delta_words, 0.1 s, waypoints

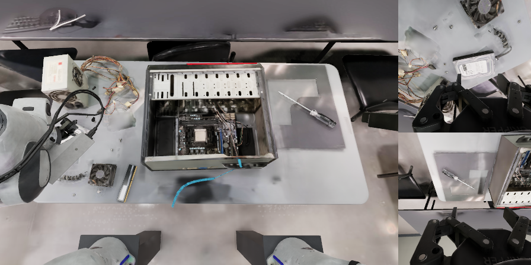R 394 400 175, 0 87 48, -100 -1 1, 88. L -409 629 186, -23 95 20, -63 2 -78, 71. Camera 797, 1 94 33, 100 -1 0

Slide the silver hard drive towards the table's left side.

L left 12 down 22 away 10 tipnear 1 ccw 6 close 1
